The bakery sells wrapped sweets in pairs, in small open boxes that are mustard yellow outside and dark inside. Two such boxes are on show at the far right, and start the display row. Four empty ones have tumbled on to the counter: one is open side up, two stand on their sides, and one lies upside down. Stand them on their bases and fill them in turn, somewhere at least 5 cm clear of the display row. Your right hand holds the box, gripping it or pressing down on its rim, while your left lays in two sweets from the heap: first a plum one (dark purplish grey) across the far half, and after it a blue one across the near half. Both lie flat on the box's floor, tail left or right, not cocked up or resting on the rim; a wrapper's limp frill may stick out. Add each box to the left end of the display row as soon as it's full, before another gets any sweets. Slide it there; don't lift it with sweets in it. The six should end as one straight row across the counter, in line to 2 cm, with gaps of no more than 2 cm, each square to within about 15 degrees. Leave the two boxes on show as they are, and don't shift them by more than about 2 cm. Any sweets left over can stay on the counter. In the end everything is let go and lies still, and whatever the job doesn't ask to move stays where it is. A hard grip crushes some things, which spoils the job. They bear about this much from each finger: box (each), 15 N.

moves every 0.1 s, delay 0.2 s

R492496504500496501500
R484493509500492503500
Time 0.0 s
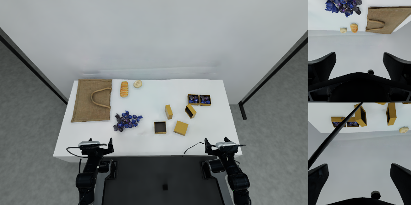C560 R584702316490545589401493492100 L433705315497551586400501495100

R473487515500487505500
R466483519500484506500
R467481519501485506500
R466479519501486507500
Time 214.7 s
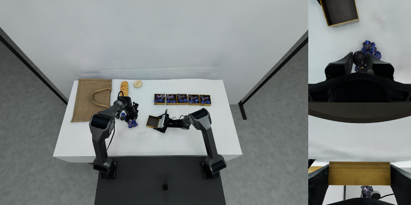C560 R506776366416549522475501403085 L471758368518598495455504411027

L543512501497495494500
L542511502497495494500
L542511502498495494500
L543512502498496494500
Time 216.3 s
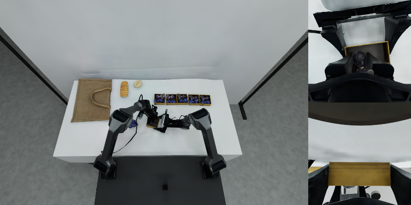C560 R506776366416549522475501403085 L507774370534593489463503407027

L499509504
R498499498 L498509506
R498499498 L497507505
R498499498 L497506505
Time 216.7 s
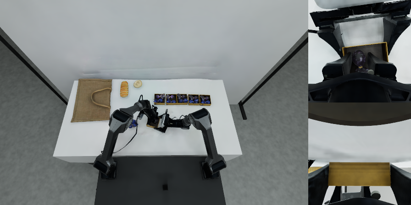C560 R506776367416549523474501403085 L507775370534593488463502407032

R498499499 L497506505
R498499499 L497497503
R499499499 L497488502
R499499498 L491471502
R499499499 L485454502
L476451501
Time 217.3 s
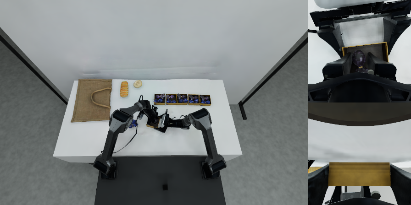C560 R506776366416549522474501403085 L507774370534593489463503407032

L469456498
R501499502 L470471493497500502500
R502499503 L475482490497501502500
R501499503 L484491489497501502500
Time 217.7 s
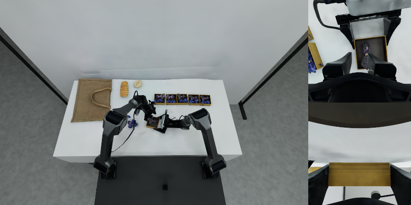C560 R506776365416549521476500403085 L501759373536593494465508407032

R501499503 L490496490497502502500
R501499502 L494498491497502502500
R501499502 L495498492497502502500
R501499502 L495498493498501502500
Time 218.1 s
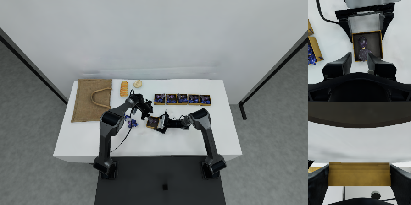C560 R506776365416549521476500403085 L498756373536593494466507406032

L495498493
L496498495
L498499495
L499500497
